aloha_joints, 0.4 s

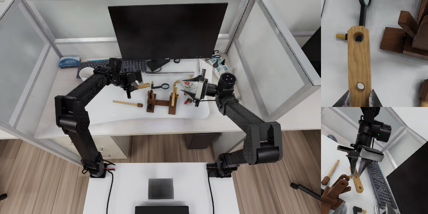R joints 5 81 44 34 -71 -45, 325 -108 216, 24 97 -2, 74 -17 65, 40. L joints -12 104 83 -40 26 63, 418 132 83, 29 -53 -80, -95 -21 -21, 22. Camera -140 -10 833, 50 1 -87, 0 -100 -1
[-0.202, 1.809, 1.452, -0.700, 0.450, 1.094, 0.25, 0.095, 1.408, 0.768, 0.599, -1.237, -0.785, 0.46]

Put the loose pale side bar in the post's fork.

[-0.237, 1.745, 1.444, -0.612, 0.675, 1.224, 0.09, 0.136, 1.443, 0.820, 0.732, -1.205, -0.679, 0.48]
